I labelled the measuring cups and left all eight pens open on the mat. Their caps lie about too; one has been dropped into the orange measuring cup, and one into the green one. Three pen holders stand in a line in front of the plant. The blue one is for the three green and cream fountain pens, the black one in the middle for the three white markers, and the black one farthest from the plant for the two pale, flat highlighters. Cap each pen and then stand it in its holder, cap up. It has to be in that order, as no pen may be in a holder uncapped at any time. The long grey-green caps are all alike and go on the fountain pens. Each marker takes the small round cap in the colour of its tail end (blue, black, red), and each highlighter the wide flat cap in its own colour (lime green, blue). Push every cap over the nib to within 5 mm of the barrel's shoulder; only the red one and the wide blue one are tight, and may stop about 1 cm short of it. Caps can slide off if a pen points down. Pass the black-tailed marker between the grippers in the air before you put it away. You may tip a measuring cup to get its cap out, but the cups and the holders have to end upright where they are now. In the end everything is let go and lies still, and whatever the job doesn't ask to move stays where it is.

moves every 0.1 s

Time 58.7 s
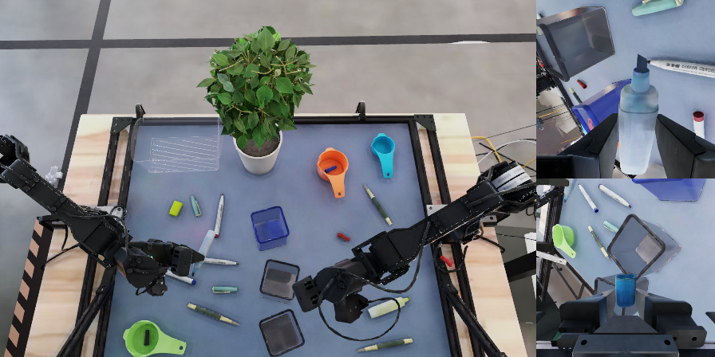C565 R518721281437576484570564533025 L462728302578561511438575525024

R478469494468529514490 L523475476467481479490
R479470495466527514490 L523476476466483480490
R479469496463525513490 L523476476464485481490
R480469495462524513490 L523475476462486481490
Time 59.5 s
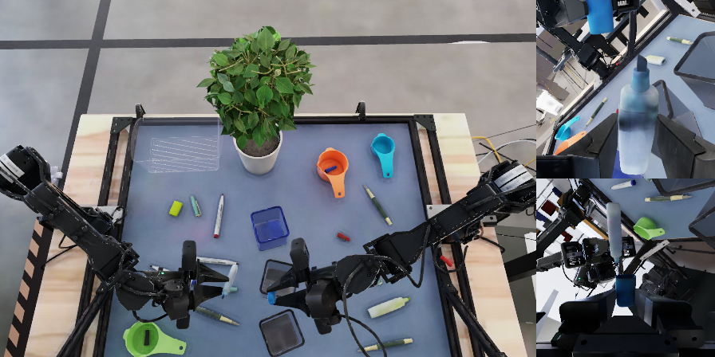C565 R500696277405526482530554421025 L481710283598522502488563424024

R481470496457511511490 L521476478456495485490
R482472496459508511490 L521476478456496486490
R485478497467505509490 L517479481463498489490
R489483498474504507490 L514483484470499491490
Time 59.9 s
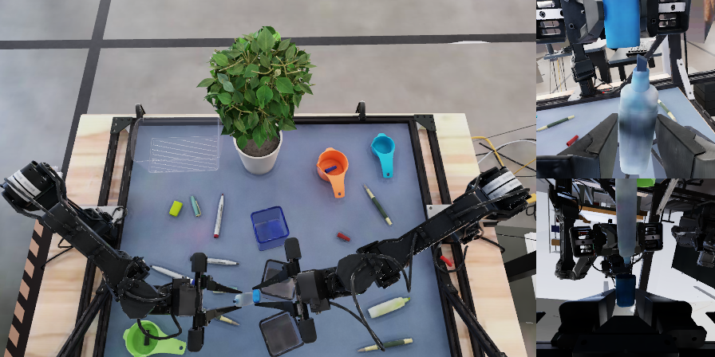C565 R494686275401505485516513402025 L488703276600506500499518402024

R494490499485502504490 L509490491481500495490
R497495499493501502490 L505493495489500497490
L502496498495500499490
L501498500
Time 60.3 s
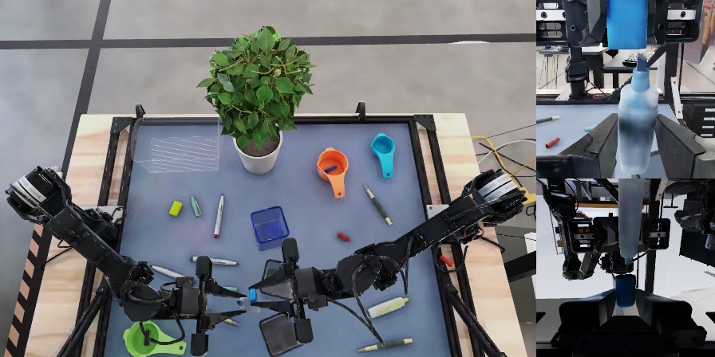C565 R492683275401499487513500401025 L490700274600502500500501400024

L501498500
L501498500
L500498500
L500498500
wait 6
R499499500 L500500500500500502490
R498499500 L500499499500501504490
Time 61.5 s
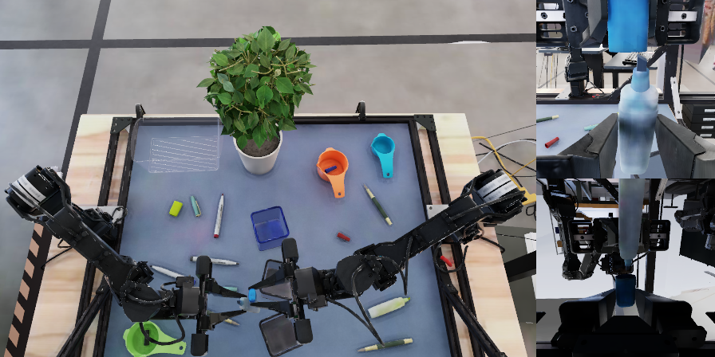C565 R492683275401499487513500401025 L490700274600503501501500400024

R496495498 L500500500501501509490
R494494497 L500501500501501514490
R493493497 L499501500500501517490
R493493497 L499501499500500518490
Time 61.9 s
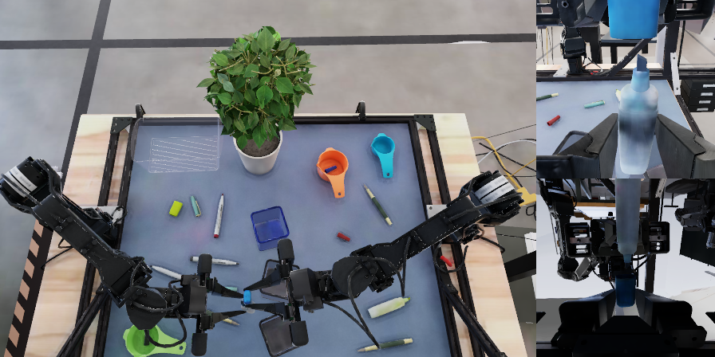C565 R489681274401499487513500401025 L490700273597522499499501400024

R495496497501500501490 L499500500500500514490
R496500498 L499501500500499511490
R498506499 L499500500500499505490
R499510500
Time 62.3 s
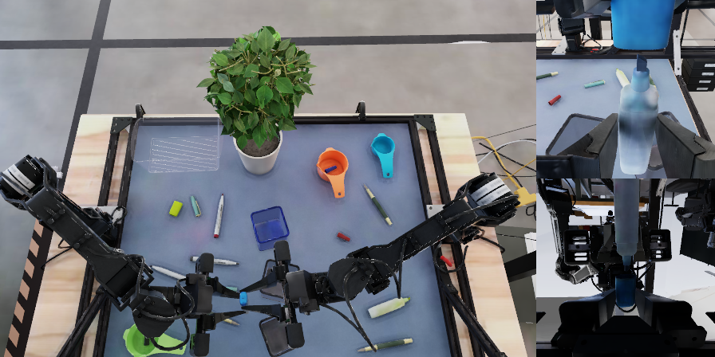C565 R488681273401499487513501401025 L490700273594534500500500400024

R499514500
R499517500
R500519500501500499490
R500519501
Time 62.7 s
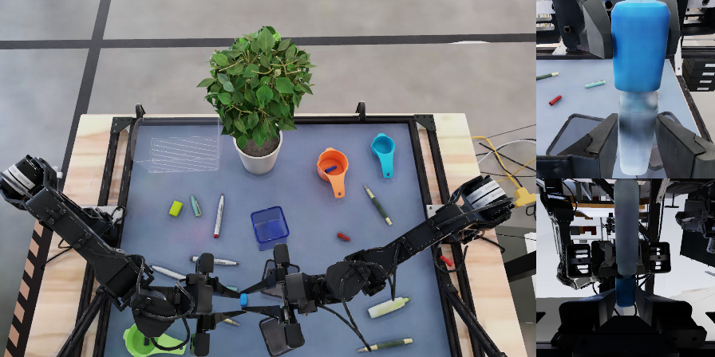C565 R488688273401498488512501401025 L490701274594534501500501400024

R500519500502500499490
R499521500503500499490
R499522500504500498490 L500498500
R499525500504500498490 L500496499
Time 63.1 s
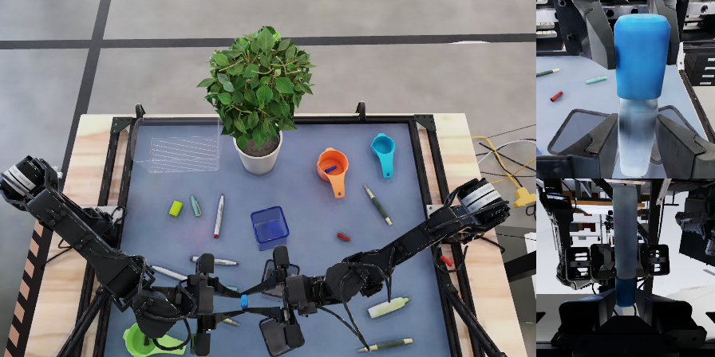C565 R488691273401496487513503401025 L490703274593536501500502400024

R500525500504500497490 L500497500
R500526500504500497490 L501496500
R499524500504501496490 L501497500
R500523500503501496490 L501496500
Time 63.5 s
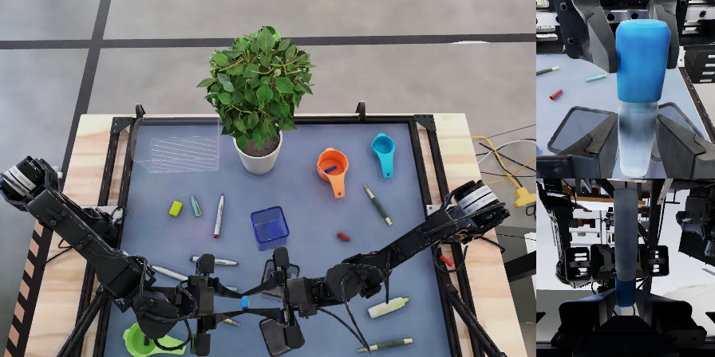C565 R488692273401493487513504401025 L490703274593537501500503400024

R500519501502500496490 L500496500
R500517501502500496490 L500497500
R500517501503500496490
R500517500503500496490
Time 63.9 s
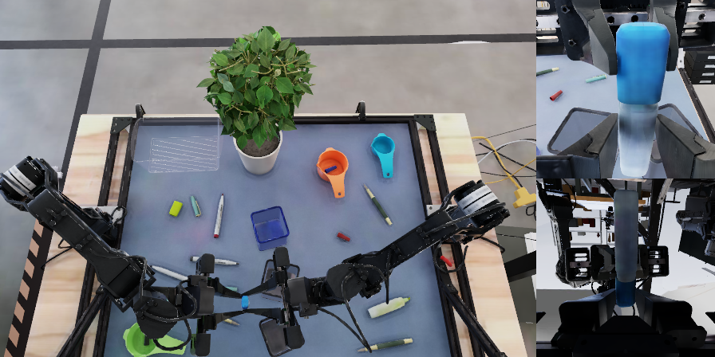C565 R488692273401493487513504401025 L490703274593536501500502400024

R500517501502500496490
R500515502502501496490
R500516501502501496490
R500516500502500496490
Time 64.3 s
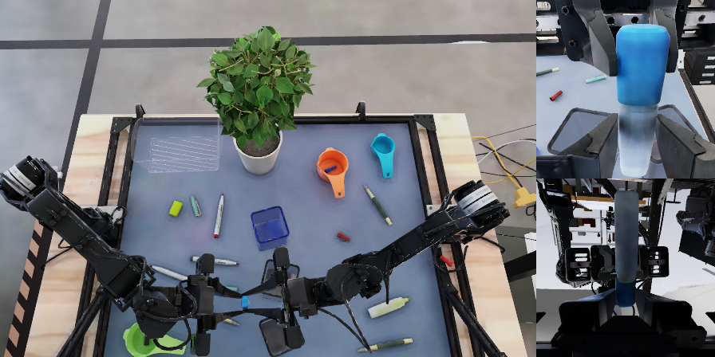C565 R488692273401493487513505401025 L490703274593536501500502400024

R500517500502500496490
R500515501502500497490
R501514501502500497490
R501513501502500496490
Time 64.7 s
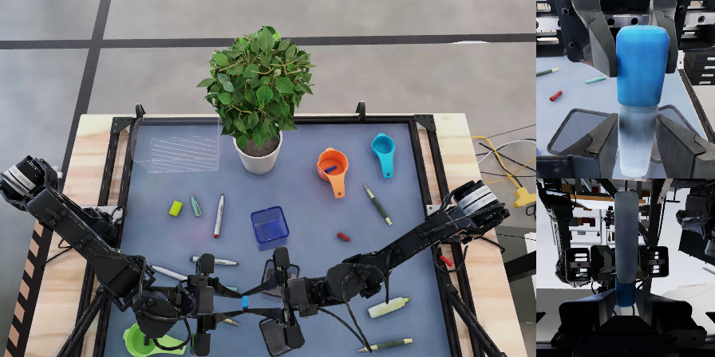C565 R488692273401493487513505401025 L490703274593536501500502400024

R500509501501500496490
R500506501500500496490
R501502501499500497490
R501498501
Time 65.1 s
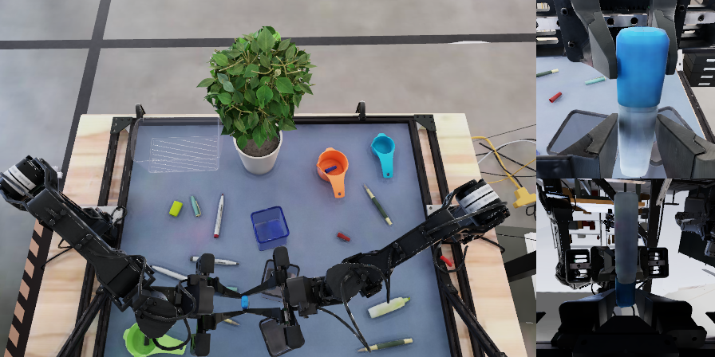C565 R488691273401495487513503401025 L490702274594535501500501400024

R501498500499500498524
R501499500499500498524 L499502499
R507502502500500498519 L499502500
R514496502 L500509501502500503490
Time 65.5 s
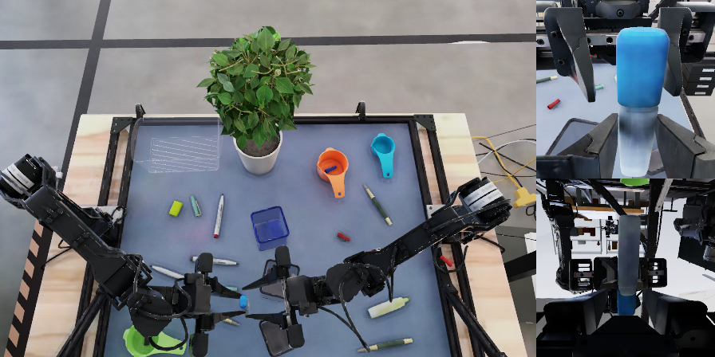C565 R490692273401499487513503401047 L490699273594533500500500400024

R529498503507498498500 L504509497503505505490
R539501504514497496500 L509507493504510505490
R550505503525494494500 L517508486506519508490
R556508504532491493500 L523509480507527510490
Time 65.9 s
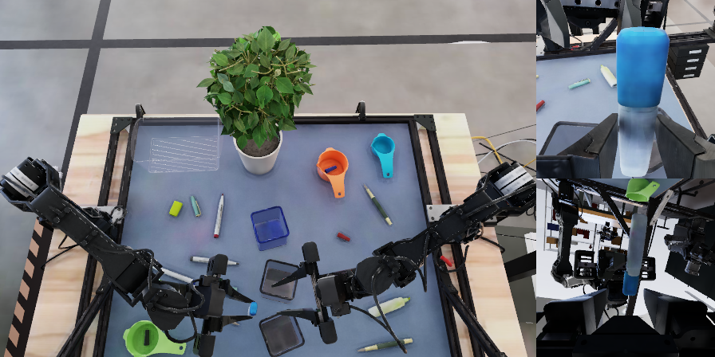C565 R506693275402509481520525405047 L495702270590541486482504402024

R555514503538487493500 L531512474506536510490
R550520503541485493500 L535513470505542509490
R544525502542482495500 L534516472502542505490
R540529502543480495500 L530519474499539502490
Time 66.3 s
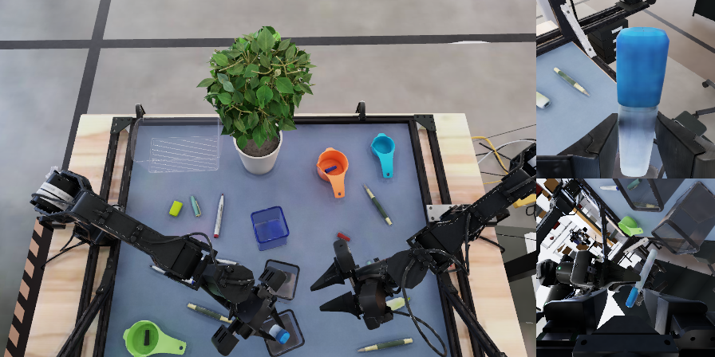C565 R526701276410532471543568440047 L508708258565551444433504426024

R538533502542478496500 L521527482497529501490
R539532503541477497500 L514530488496521500490
R538532503540475497500 L506536497497511500490
R538532502539473497500 L502537503499505499490
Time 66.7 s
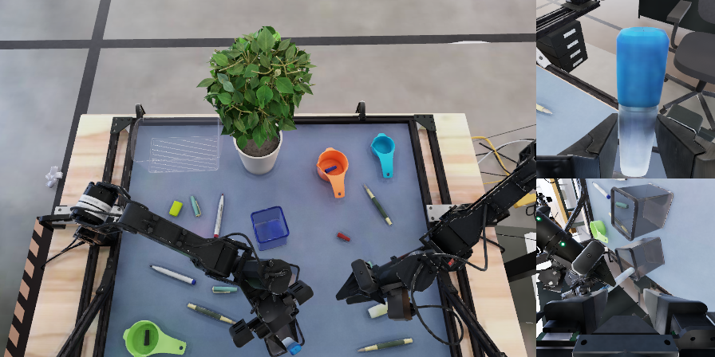C565 R542713277423554467557582502047 L513720255548548427416500445024

R538532503537471498500 L498532504
R538532503537469498500 L497526504
R538531503536468498500 L498517502
R539532503535467498500 L498512501
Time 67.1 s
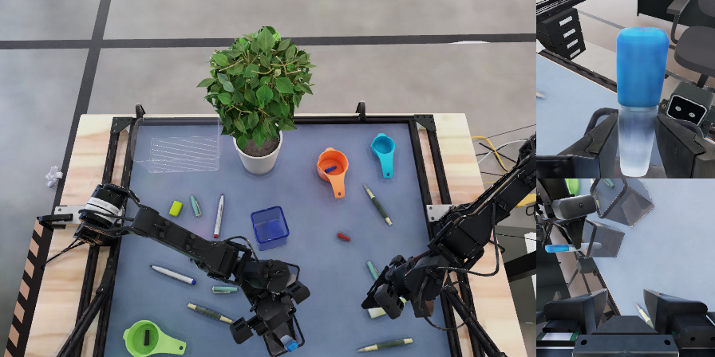C565 R557726278440574468544563564047 L513729256548548426416501446024

R539532504533465498500 L499506501500499501515
R538531504532464497500 L499503500500500501515
R538531504531463496500 L499502500500500501513
R538531503529463496500 L500502501
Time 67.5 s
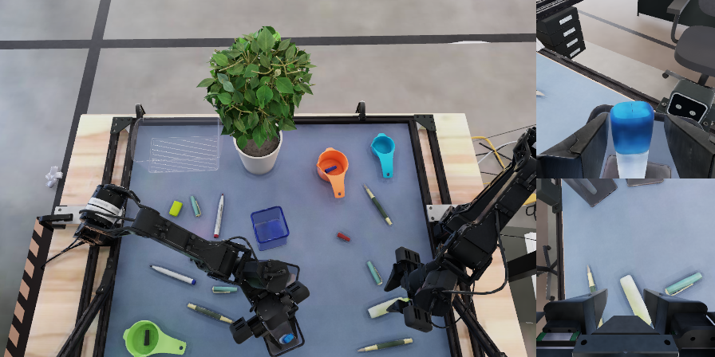C565 R573738280458588478504526596047 L512729256548548427416501446037

R533527503525467497500 L499503500
R529523503521471497500 L500502500
R519516503514480497500 L499502500
R513511502509487498500
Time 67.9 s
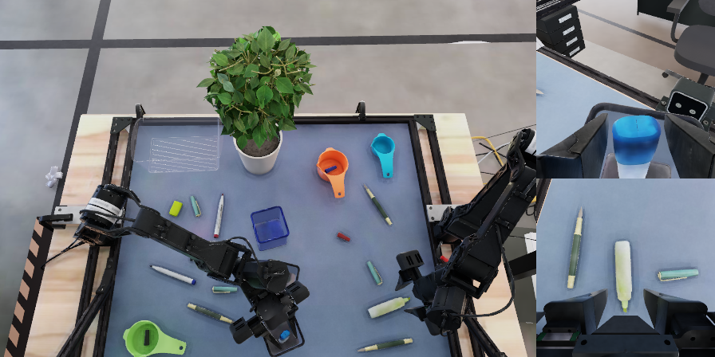C565 R583746281468594488469502595047 L512730256548548427416500446037

R506505501504494499500
R503502501
hold
hold
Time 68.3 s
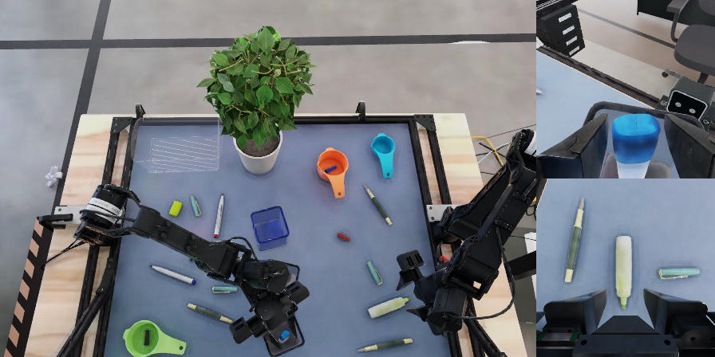C565 R584747281469594489466500594047 L512730256548548427416500446037

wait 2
L498497502
L498491504
L493485511500499501500
L489480516500498502500
